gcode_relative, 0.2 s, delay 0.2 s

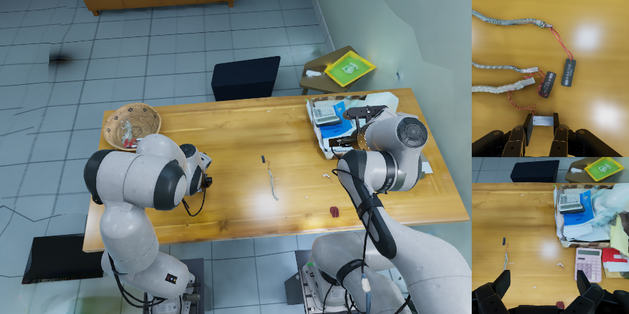R 351 -356 396, 48 1 -88, 1 -100 -1, 89. L 376 194 20, -1 0 -100, 7 -100 0, 31. Camera -130 39 1227, 48 -2 -88, -7 -100 -2

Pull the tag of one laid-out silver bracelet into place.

T2 G91 G1 X-4.6 Y2.1 Z-1.1 A0.0 B-0.3 C-1.6 S0.0
